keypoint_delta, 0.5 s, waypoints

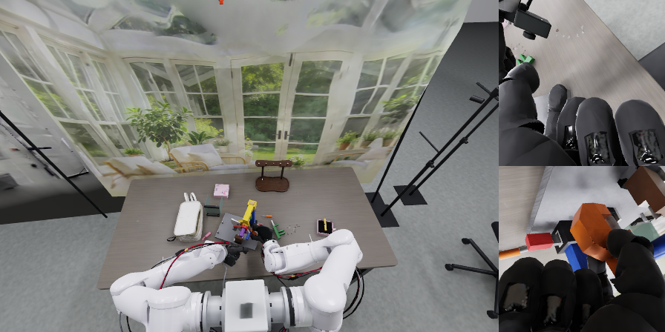R 4 1175 517, -76 60 24, -29 0 -96, 15, tips -12 -137 204, -3 -153 194, -10 -118 108, 4 -116 106, 15 -113 97. L -27 1141 401, 97 12 22, -15 98 13, 24, tips -13 142 197, -3 160 185, -8 128 111, 4 125 96, 20 119 86. Camera 1268, -1 76 65, 100 1 0

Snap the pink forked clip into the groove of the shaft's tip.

R493514502481478491490478520t499499500i500499500m500500500r500500500l500500500 L500500500500504500501495499i500500500m500500500
